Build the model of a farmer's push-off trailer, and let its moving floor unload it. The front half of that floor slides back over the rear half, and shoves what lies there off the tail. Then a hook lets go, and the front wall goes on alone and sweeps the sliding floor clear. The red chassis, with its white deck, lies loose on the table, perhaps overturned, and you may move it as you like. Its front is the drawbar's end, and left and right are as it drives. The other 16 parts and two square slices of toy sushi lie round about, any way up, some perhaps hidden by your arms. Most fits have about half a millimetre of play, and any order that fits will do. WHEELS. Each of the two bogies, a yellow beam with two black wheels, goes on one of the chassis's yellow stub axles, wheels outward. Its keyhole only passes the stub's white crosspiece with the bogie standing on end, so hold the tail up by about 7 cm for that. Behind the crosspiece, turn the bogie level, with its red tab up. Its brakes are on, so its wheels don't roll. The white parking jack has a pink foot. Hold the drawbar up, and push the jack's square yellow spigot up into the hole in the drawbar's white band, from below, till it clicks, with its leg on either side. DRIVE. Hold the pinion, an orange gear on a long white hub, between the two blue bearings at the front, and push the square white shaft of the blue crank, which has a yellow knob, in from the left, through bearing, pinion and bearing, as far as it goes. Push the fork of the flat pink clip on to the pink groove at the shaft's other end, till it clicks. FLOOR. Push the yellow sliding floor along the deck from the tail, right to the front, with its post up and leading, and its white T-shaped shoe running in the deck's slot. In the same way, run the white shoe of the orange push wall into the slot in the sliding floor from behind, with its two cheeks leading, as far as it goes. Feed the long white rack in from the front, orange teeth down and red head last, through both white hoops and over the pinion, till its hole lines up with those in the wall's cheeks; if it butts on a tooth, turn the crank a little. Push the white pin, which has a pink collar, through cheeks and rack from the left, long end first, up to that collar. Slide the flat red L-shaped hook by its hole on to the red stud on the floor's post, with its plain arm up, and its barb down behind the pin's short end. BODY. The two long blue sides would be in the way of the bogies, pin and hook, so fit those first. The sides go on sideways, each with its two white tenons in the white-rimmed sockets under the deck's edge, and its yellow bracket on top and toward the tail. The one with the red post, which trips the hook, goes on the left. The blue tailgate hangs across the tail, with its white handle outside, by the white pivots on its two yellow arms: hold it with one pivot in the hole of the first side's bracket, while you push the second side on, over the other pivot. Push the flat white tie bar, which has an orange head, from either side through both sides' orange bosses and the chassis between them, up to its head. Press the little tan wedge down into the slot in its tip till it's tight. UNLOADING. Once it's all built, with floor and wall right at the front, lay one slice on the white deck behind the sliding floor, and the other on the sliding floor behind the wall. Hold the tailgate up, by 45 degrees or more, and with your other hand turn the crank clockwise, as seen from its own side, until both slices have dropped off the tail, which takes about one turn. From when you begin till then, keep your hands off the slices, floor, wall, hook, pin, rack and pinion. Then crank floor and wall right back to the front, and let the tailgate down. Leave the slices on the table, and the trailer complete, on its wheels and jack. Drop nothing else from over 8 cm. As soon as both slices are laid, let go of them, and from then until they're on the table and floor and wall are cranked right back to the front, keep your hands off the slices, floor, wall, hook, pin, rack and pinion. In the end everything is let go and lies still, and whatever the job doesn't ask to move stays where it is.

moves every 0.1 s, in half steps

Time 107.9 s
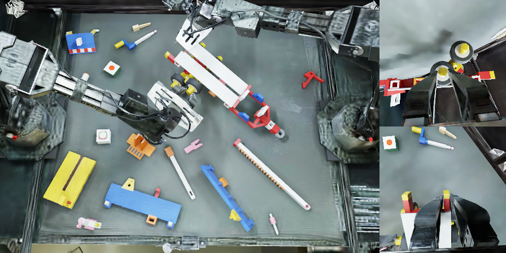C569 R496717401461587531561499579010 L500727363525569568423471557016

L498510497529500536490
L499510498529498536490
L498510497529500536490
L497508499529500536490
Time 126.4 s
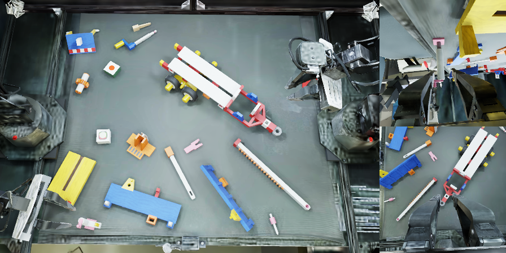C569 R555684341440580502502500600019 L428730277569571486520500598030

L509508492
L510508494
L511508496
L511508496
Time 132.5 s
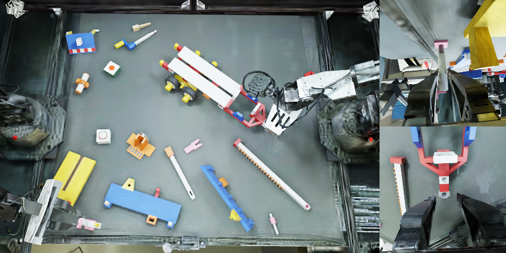C569 R560733342494600506560498580034 L433734275569571484520502598014

hold
hold
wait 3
R500506500
R497510499
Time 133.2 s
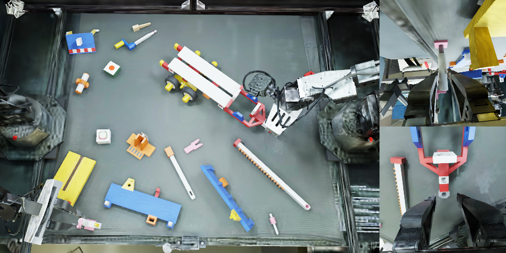C569 R560733342494600506561499580034 L433734275569571484520502598014

R496514500
R497518499
R497518499
R497518499
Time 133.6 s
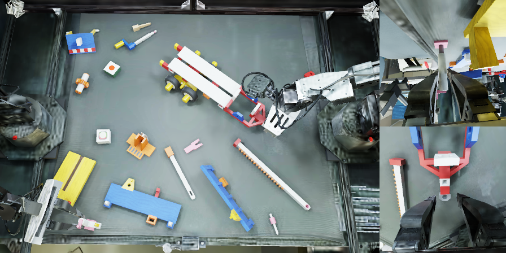C569 R560735342493600506560499580034 L433734275569571484520502598014

R497518499
R498520501
R498520501
R498520501
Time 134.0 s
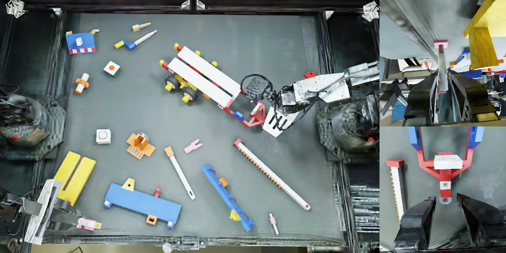C569 R559738342493600506560499580034 L433734275569571484520502598014

R498518501
R498518501
R498520501
R500520500
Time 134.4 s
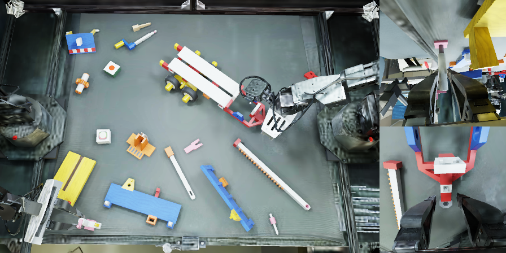C569 R559741342493600506560499580034 L433734275569571484520502598014

R500518500
R500514500
R500508500
R500506500
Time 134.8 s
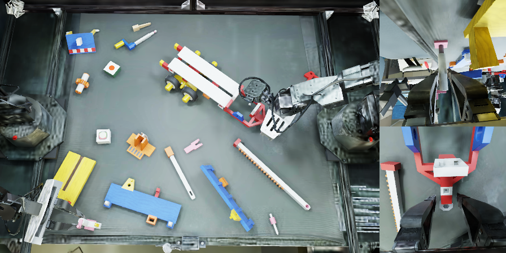C569 R559742342493600506560499580034 L433734275569571484520502598014

R502504499
hold
R502504499
hold
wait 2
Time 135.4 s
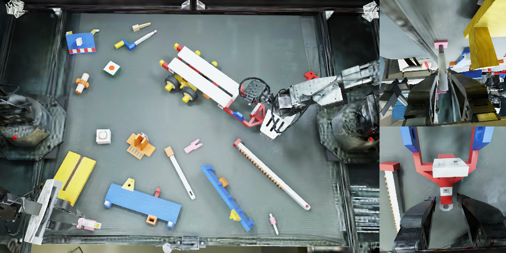C569 R559743342494600506560499580034 L433734275569571484520502598014

hold
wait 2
R500500500498500501465
R500500500498498501465
R500500500500500500479
